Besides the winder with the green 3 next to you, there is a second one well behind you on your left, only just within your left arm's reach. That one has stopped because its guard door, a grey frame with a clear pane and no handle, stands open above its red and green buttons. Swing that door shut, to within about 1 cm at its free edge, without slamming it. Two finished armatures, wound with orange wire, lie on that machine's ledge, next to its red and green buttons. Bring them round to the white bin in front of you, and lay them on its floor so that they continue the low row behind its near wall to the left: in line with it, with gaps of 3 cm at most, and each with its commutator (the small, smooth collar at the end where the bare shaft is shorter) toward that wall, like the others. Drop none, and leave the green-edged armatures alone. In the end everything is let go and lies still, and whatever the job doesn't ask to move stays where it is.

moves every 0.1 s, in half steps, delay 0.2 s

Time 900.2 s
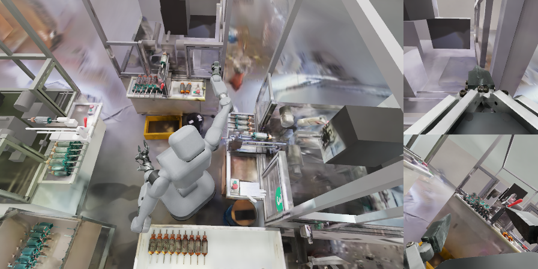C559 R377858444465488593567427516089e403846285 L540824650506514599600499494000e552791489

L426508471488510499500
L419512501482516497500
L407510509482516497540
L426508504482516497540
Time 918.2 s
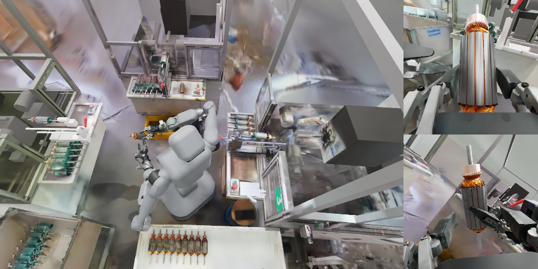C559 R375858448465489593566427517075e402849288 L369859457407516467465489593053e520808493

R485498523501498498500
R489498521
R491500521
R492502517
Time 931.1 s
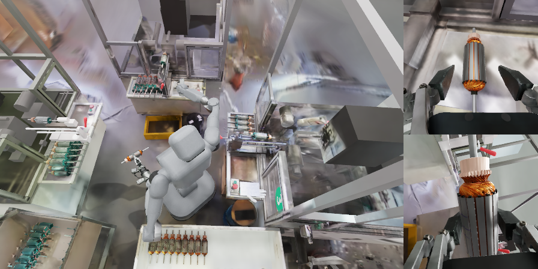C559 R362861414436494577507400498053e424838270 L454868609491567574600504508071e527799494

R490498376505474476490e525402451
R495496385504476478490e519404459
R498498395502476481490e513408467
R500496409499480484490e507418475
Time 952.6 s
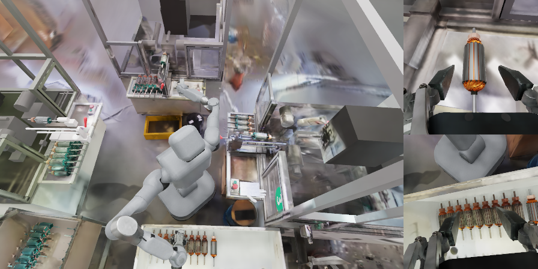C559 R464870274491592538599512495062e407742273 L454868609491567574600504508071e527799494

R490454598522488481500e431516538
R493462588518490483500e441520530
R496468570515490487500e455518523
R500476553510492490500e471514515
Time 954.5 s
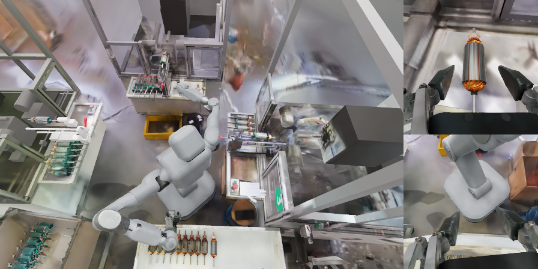C559 R452866308491580559599500515062e389749280 L454868609491567574600504508071e527799494

R392574598521474516500e531550453
R386562612525472514500e527558455
R383546622526472512500e523562460
R386530629528472509500e518564466
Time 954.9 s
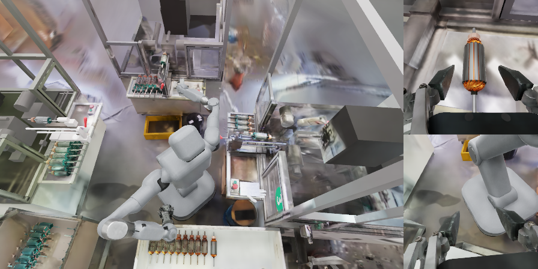C559 R432882323472573562594508533062e394757272 L454868609491567574600504508071e527799494

R389514631531474506500e514566473
R397498630532478502500e509564479
R407484628533482500500e504560485
R417472618530484500500e500556490
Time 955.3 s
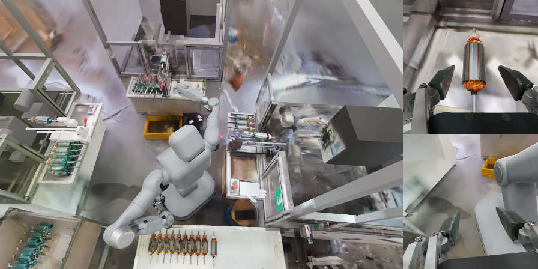C559 R410889346456561566585504553062e398770265 L454868609491567574600504508071e527799494

R431468603527488498500e498548493
R450466585524492498500e497538498
R461470564518494499500e497530498
R480480540511498499500e498518499
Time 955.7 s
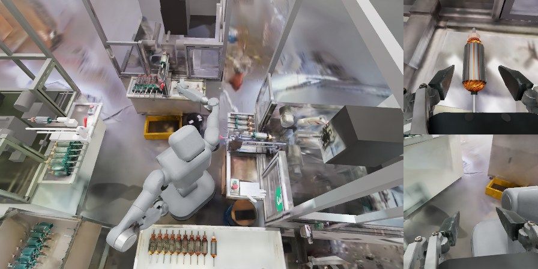C559 R394885367449549571578491562062e398780263 L454868609491567574600504508071e527799494

R491488518e500508500
R496496505
hold
hold
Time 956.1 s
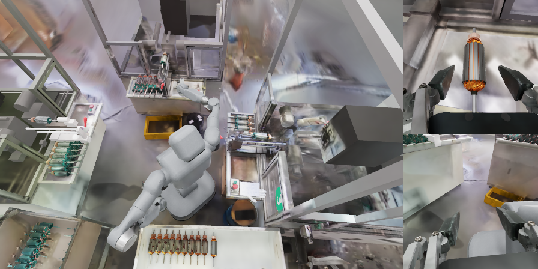C559 R390882374448545573577487563062e398783263 L454868609491567574600504508071e527799494

hold
R499502502e505506496
R492506504502498501500e513512493
R482510507e523522487
R475514513504496501500e531528483
R467514520507494500500e539540482
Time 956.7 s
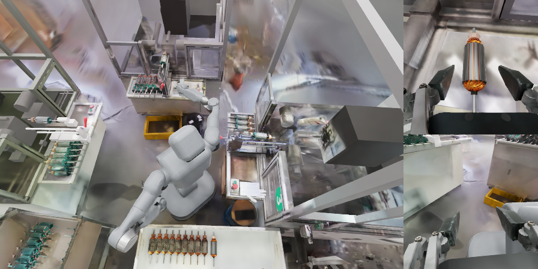C559 R389883375448544573576486563062e400785262 L454868609491567574600504508071e527799494

R462516529511494499500e545552481
R460514540515494497500e548566484
R458512551519494495500e549580489
R460508568523494493500e548594497
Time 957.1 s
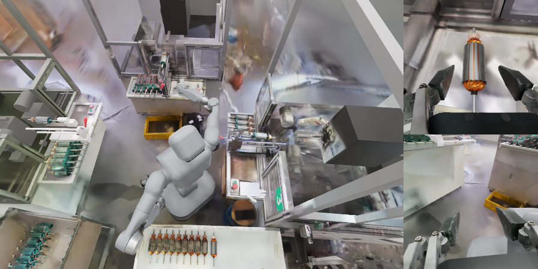C559 R384886379446541574574481564062e407793259 L454868609491567574600504508071e527799494

R464500583527496491500e545606507
R469488600531498489500e538614519
R473476613535500487500e531618532
R481462624541504486500e521620544
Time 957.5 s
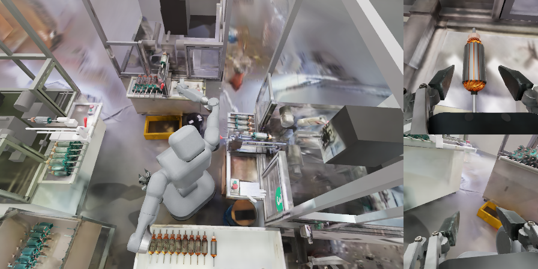C559 R378887393447532579570465562062e415811259 L454868609491567574600504508071e527799494

R487448629543508487500e513616555
R492438628540510488500e505608562
R499426623540512488500e499598567
R503420614539512489500e492586570
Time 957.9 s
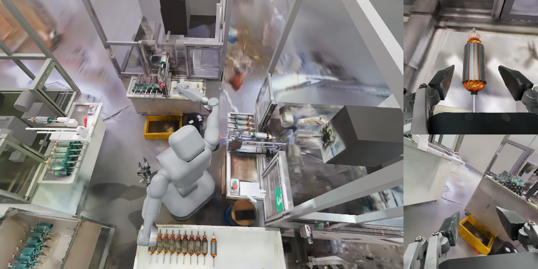C559 R376880418453515587568442546062e420833267 L454868609491567574600504508071e527799494

R506424598533512493500e490572565
R509430580529512495500e490556558
R508446559521508496500e490540545
R506468535511504499500e494524528
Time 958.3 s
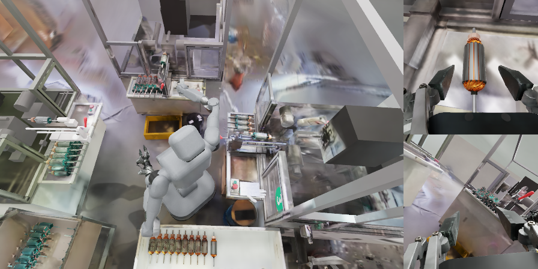C559 R377865438462495592566429524062e419848279 L454868609491567574600504508071e527799494

R505486516506502499500e497512513
R502498507
hold
hold
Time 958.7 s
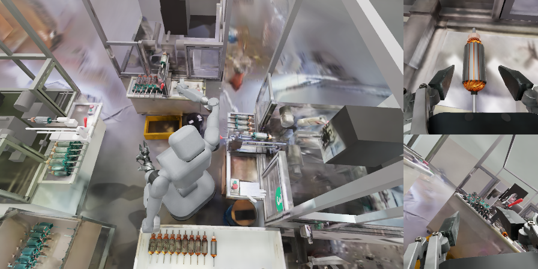C559 R378859444464489593566426517062e418853285 L454868609491567574600504508071e527799494

hold
L497514508
L496526515501500496500
L494542521500500493500
L493548522500500493500
L502532517
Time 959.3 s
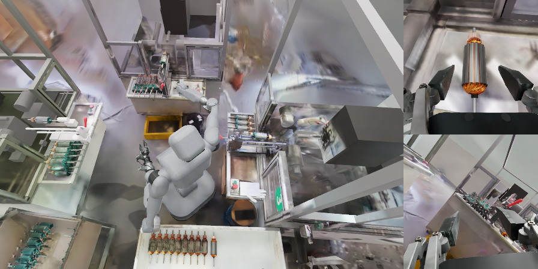C559 R378859445464489593565426516062e418853285 L453871611492567574600503509071e524801494

L506528515
L503526515
L501526508
L503520510
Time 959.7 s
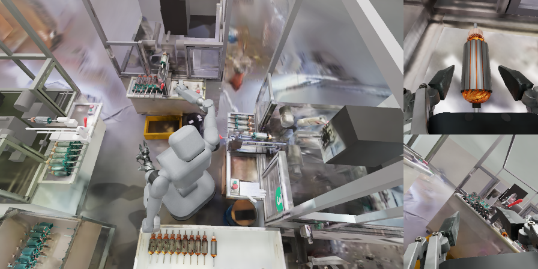C559 R378859445464489593565426516062e418853285 L453877614493567574600500509071e517803494

L500518510
L500518507
L501514506
L502512504
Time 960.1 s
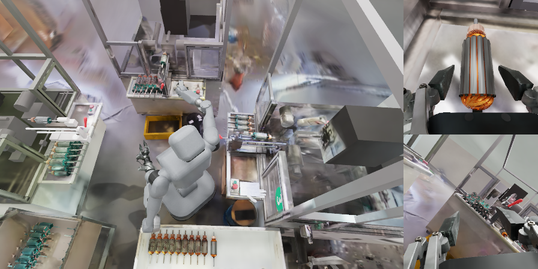C559 R378859445464489593565426516062e418853285 L452881616493567574600500509071e513806493

L500512503
L498512503
L498512503
L499510502
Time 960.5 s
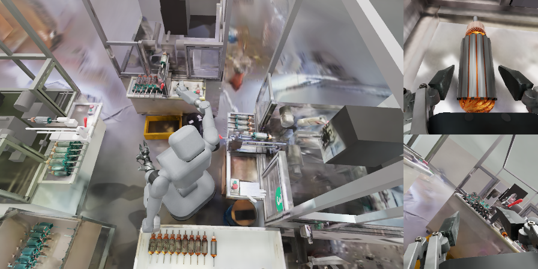C559 R378859445464489593565426516062e418853285 L453883617494567574600500508071e510807493

L500506500500500500460
L500504500500500500460
L498502499500500500460
L500502500498500499460
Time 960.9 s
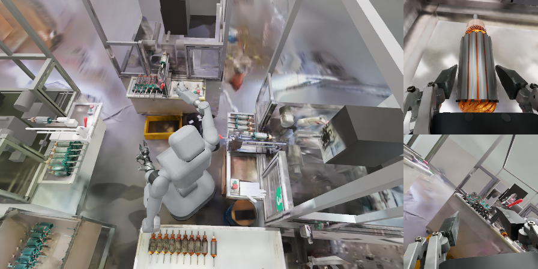C559 R378859445464489593565426516062e418853285 L453884618494567574600500508058e509807492

L500502500498500499460
L500502500500500500460
hold
hold
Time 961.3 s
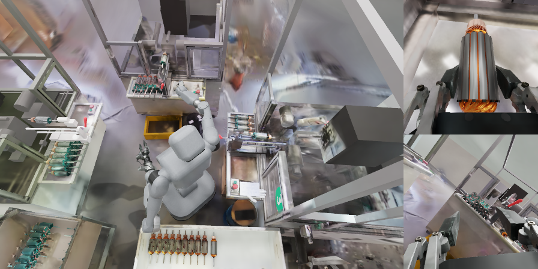C559 R378859445464489593565426516062e418853285 L453884618494567574600500508053e509807492

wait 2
L500490493
L500476487
L499460482
L495444484
L489422484
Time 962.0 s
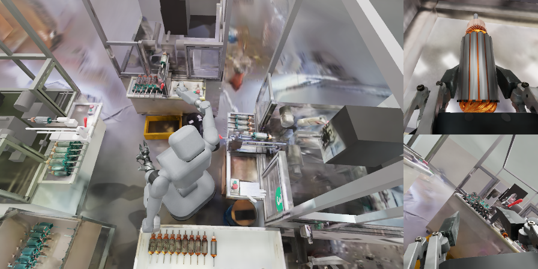C559 R378859445464489593565426516062e418853285 L454884615495568573600499508053e513806493

L486406482506500505490
L479414469508498503490
L471426455510494503490
L463448444513492503490
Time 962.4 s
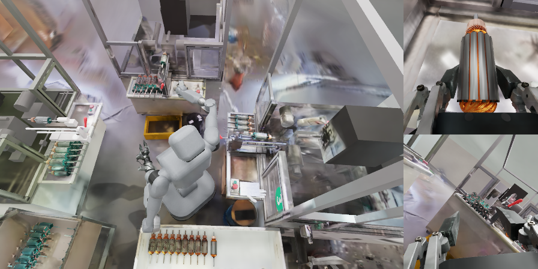C559 R378859445464489593565426516062e418853285 L455875609496568573600497508053e522802494

L459460438514490501490e541504496
L462470435514490501490e536510495
L464474435513490503490
L468470437513490503490
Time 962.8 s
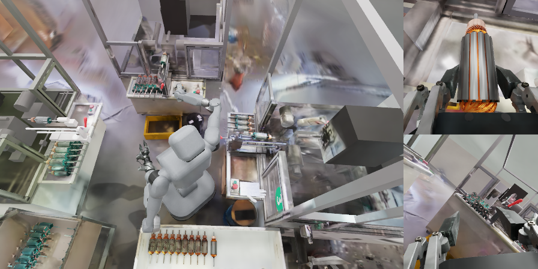C559 R378859445464489593565426516062e418853285 L451870597494563577599495512053e531801494

L468468437515490504490
L468470437515490504490
L466472436515490504490
L465470438514488505490
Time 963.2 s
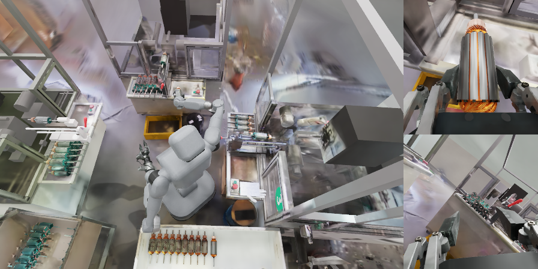C559 R378859445464489593565426516062e418853285 L447869582489558581598493518053e537802492

L464470439514486505490
L462470441514486505490
L461470440512486507490
L457468441512484507490
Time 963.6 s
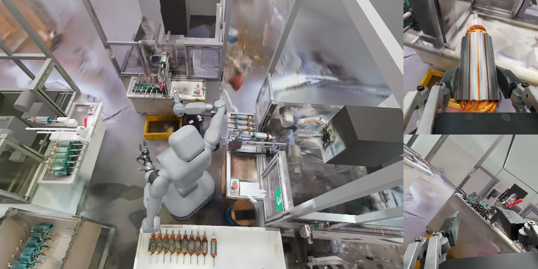C559 R378859445464489593565426516062e418853285 L441869567481551584596492527053e541803492

L457468444512484507490
L454468445514482508490
L453468446514482508490
L450468447511480509490
